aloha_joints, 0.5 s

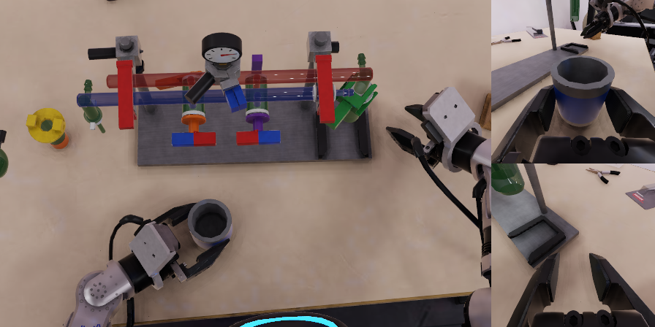R joints -44 -49 15 42 26 12 54, 389 -214 43, 62 58 -53, 69 -73 0, 39. L joints -6 39 -16 -6 -28 -4 -38, 257 66 41, 51 -84 -18, -85 -52 1, 58. Camera 82 29 927, 28 -2 -96, -6 -100 0
[-0.111, 0.683, -0.277, -0.097, -0.492, -0.076, -0.671, 0.71, -0.770, -0.849, 0.258, 0.738, 0.458, 0.207, 0.948, 0.48]

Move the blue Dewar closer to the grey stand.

[-0.137, 0.658, -0.289, -0.010, -0.470, -0.133, -0.694, 0.20, -0.770, -0.849, 0.258, 0.738, 0.458, 0.207, 0.948, 0.49]
